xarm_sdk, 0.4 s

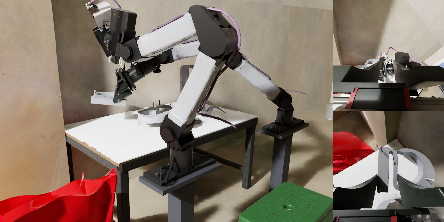R 438 216 122, 44 73 -52, 83 -55 -6, 60. L 364 257 332, 89 -43 17, -46 -78 42, 39. Camera -538 835 378, 71 -65 -26, -67 -74 0
right.set_servo_cartesian([438.4, 216.0, 122.4, -173.1, -58.6, 50.7])
right.set_gripper_position(587)
left.set_servo_cartesian([364.1, 257.5, 332.5, 67.5, -62.9, 84.5])
left.set_gripper_position(384)

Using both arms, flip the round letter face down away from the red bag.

right.set_servo_cartesian([450.7, 221.2, 88.8, -178.0, -58.5, 55.1])
right.set_gripper_position(185)
left.set_servo_cartesian([358.3, 259.0, 354.7, 61.7, -63.1, 89.3])
left.set_gripper_position(385)
